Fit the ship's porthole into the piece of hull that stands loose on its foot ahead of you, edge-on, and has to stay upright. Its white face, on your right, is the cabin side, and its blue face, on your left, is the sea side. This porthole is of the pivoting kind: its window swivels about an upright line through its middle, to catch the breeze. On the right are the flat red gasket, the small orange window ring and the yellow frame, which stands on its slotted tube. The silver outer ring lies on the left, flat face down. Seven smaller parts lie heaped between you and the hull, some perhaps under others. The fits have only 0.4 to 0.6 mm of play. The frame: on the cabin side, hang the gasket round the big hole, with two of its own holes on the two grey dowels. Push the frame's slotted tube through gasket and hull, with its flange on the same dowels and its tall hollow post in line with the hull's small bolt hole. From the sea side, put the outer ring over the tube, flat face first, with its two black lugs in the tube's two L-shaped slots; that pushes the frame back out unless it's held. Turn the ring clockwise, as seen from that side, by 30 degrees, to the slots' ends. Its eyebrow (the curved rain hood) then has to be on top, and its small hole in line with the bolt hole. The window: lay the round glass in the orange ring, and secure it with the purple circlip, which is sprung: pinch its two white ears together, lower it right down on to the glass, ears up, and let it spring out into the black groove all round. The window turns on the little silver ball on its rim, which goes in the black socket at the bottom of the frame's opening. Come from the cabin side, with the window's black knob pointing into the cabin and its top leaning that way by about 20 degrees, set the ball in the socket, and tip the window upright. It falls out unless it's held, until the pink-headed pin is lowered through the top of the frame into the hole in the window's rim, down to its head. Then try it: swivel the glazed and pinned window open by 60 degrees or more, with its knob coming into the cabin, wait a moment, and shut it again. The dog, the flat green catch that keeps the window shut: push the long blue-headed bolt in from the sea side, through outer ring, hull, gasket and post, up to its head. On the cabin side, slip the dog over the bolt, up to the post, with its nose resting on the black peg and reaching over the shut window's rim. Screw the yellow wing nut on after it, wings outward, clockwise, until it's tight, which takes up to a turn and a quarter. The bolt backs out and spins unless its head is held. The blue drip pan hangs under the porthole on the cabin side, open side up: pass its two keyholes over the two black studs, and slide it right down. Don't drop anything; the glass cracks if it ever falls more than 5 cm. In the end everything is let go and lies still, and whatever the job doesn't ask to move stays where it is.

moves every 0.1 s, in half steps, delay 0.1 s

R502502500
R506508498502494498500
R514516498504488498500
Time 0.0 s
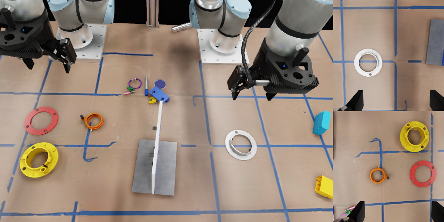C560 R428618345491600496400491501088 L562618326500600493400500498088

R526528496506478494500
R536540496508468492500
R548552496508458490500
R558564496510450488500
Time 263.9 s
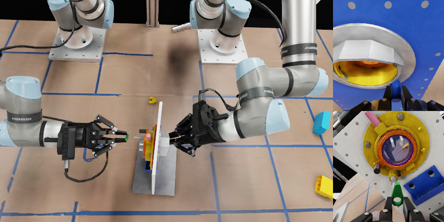C560 R478659316597522508492562422018 L509657313423564505507501600016

R506498500
R514498500
R520496500
R526496500
R522498502
R522498502
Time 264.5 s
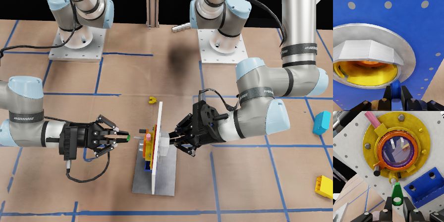C560 R480659316597522507492562422018 L509657313423564505507501600016

R522500502
R522500500
R522500500
R522500502
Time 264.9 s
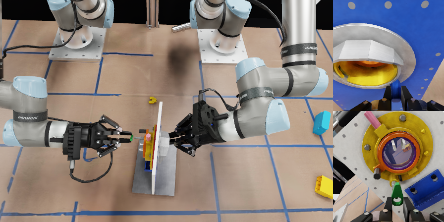C560 R482658316597522507492562422018 L509657313423564505507501600016

R516500502
R516500502
R514502502
R514502502
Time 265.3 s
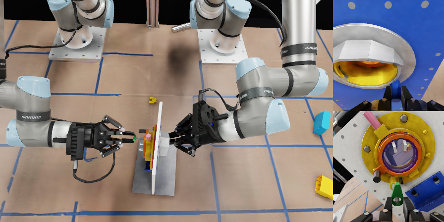C560 R484658316597522507492562422018 L509657313423564505507501600016

R514502502
R512502502
R512502502
R510502502
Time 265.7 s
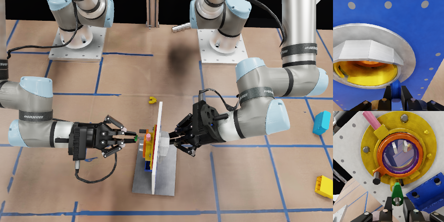C560 R485658315597522507492562422018 L509657313423564505507501600016

R508502502
R508502502
R508502502
R508500502
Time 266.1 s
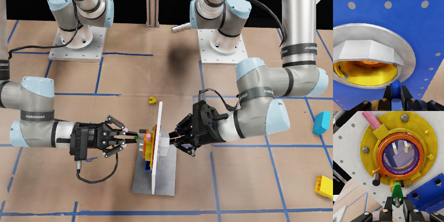C560 R486659315597522507492562422018 L509657313423564505507501600016

R508502502
R508502502
R508502502
R508502502
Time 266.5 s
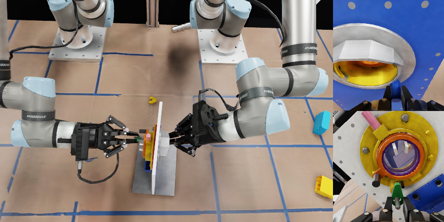C560 R487659315597522507492562422018 L509657313423564505507501600016

R508502502
R508500502
R508500502
R510500502
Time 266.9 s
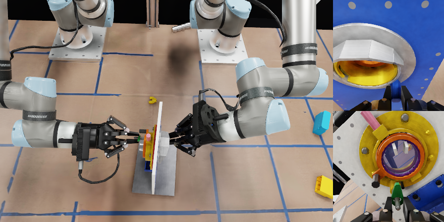C560 R487659315597522507492562422018 L509657313423564504507501600016

R510500502
R510502502
R506500502
R504500502
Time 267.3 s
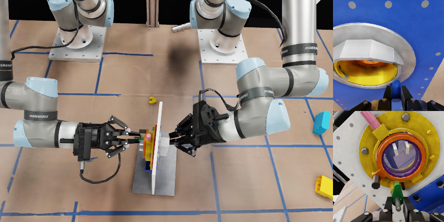C560 R488659315597522508492562422018 L510657312423564504507501600016

hold
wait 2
R504502502498502498490
R506500500498500496490
R506500500
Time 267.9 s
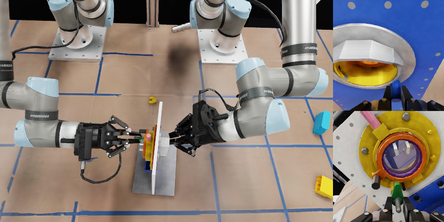C560 R489659316597521507492562422018 L509657313423564505507501600016

R506500498
R506500500
R504500500
R504500500
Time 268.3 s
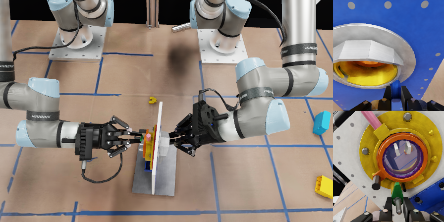C560 R489659316598520507493561421018 L509657313423564505507501600016

hold
R504502500
R504502498
R504500498
R504500498
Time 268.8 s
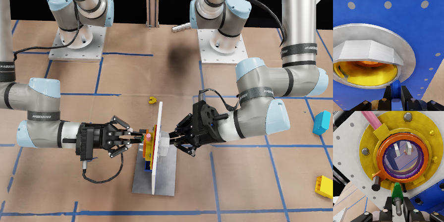C560 R490659316598520507493561421018 L509657313423564505507501600016

R504500498
R504500500
R506500500
R506502500
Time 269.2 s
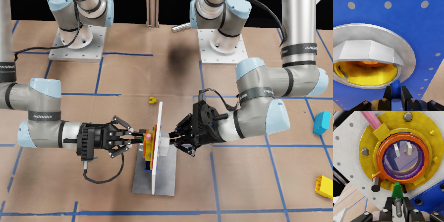C560 R490659315598520507493561421018 L509657313423564505507501600016

R506500500508500500490
R506500498516500500490
R506500500524500498490
R506498500528500498490
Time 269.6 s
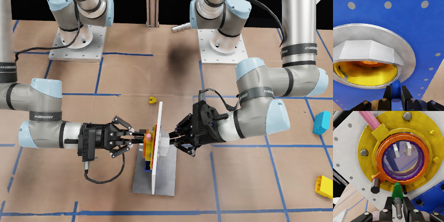C560 R491659315598520508493564424018 L509657313423564505507501600016

R504500500522500498490
R504500500516500500490
R504500500510500500490
hold
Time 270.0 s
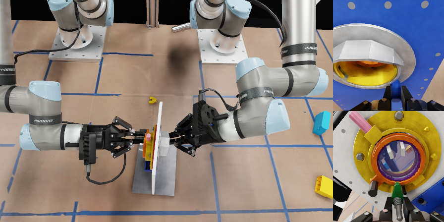C560 R492659316598518509494571430018 L509657313423564505507501600016

hold
hold
hold
hold
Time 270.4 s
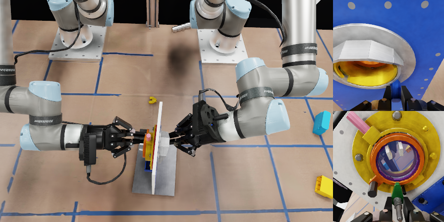C560 R492659316598518509493572431018 L509657313423564504507501600016

R502500500500500500514
R502500500500500500509
R502500500500500500509
R502500500500500500509
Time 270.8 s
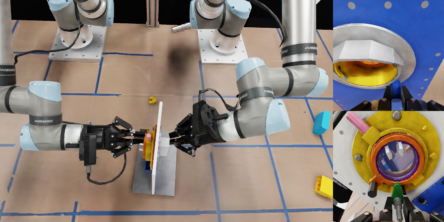C560 R492658315598518509493572431022 L509657313423564504507501600016

hold
hold
R488500500
R480498500
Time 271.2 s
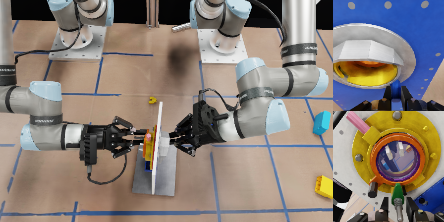C560 R492659316598518510493572431026 L509657313423564504507501600016

R472498500
R468496500
R468494500
R468494500
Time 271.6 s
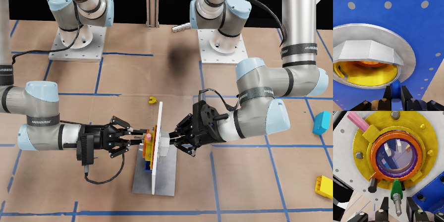C560 R489659316598518510494572431026 L509657313423564504507501600016

R474494500
R470488500
R468482500
R462474500
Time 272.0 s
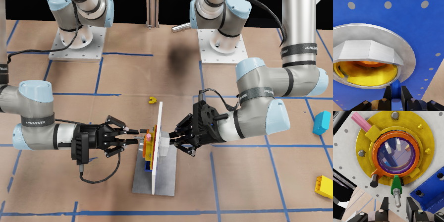C560 R486658316598518510494572431026 L509657313423564504507501600016

R460470502
R466474500
R474480500498500500522
R484486500498500500522
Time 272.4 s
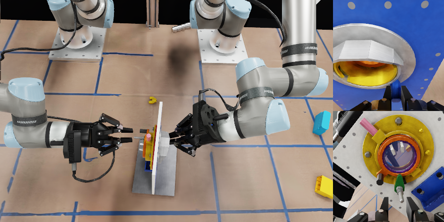C560 R482656316598518510494572431026 L509657313423564504507501600016

R490490498498500500522
R494492498498500500522
R496494498498500500510
R498496498
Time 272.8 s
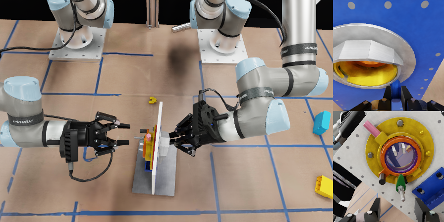C560 R481655316598518510494572431048 L509657313423564504507501600016

hold
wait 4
R500508510498498500500
R496530534488498500500
R490562572474494500500
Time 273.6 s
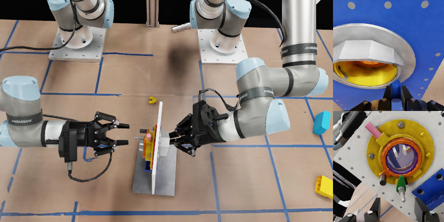C560 R480655317598518510494571430048 L509657313423564504507501600016

R486594618458492498500
R486618662444490498500
R488628696434488498500
R492626718430486498500
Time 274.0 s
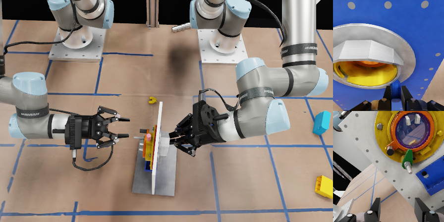C560 R479666331598519509497557418048 L509657313423564504507501600016

R498614722432486498500
R502594704438486498500
R504568662452490498500
R504542610468494498500
